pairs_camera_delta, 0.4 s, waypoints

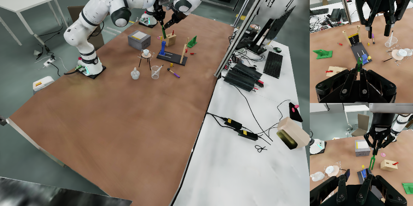R 94 -627 1144, -53 12 84, 63 -61 48, 58. L 64 -717 1241, 29 81 51, -73 54 -43, 10. Camera 876, 7 -58 -81

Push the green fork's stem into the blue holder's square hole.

R: position x=+0 y=+0 z=+0 grip=+1 | L: position x=-15 y=+23 z=-43 rotation rx=-8.2 ry=+5.5 rz=-10.5 grip=-10
